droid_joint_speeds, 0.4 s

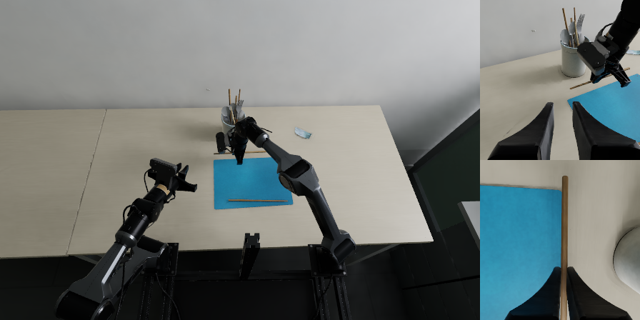R joints 37 142 -128 4 68 -60, 421 39 74, 14 18 -97, 99 8 15, 5. L joints -20 42 -23 -3 11 4, 247 214 246, 86 -31 -42, -34 -94 0, 19. Camera -188 39 1046, 51 -2 -86, 0 -100 2

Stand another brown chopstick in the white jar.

[0.00, 0.01, -0.02, 0.00, 0.01, 0.00, 1.00, 0.00, 0.00, 0.00, 0.00, 0.00, 0.00, 0.81]
